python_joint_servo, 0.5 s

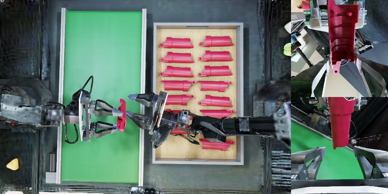R joints 8 19 35 29 -56 -52, 3 66 152, 26 97 -5, 79 -18 58, 58. L joints -10 -21 65 -18 -36 -131, -38 91 219, -2 -99 -15, 81 -10 58, 38. Camera 10 -1 885, 3 3 -100, 2 -100 -3
right.servo_j([0.147, 0.335, 0.617, 0.511, -0.983, -0.903])
right.gripper.move(0.058)
left.servo_j([-0.173, -0.373, 1.128, -0.308, -0.629, -2.286])
left.gripper.move(0.038)

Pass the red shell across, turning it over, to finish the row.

right.servo_j([0.146, 0.379, 0.487, 0.566, -0.933, -0.969])
right.gripper.move(0.059)
left.gripper.move(0.000)
